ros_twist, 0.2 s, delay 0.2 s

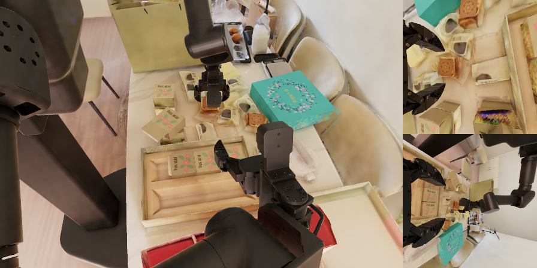R 382 -191 352, -6 90 -43, 100 7 0, 86. L 394 202 96, 4 25 -97, -99 14 0, 85. Camera 243 -513 838, 9 59 -80, 99 -15 0

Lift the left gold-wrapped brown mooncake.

right_twist: {linear: {x: 0.000, y: 0.000, z: 0.000}, angular: {x: 0.00, y: 0.00, z: 0.00}}
right_gripper: {position: 0.086}
left_twist: {linear: {x: 0.007, y: 0.030, z: -0.013}, angular: {x: 0.01, y: -0.01, z: -0.13}}
left_gripper: {position: 0.084}
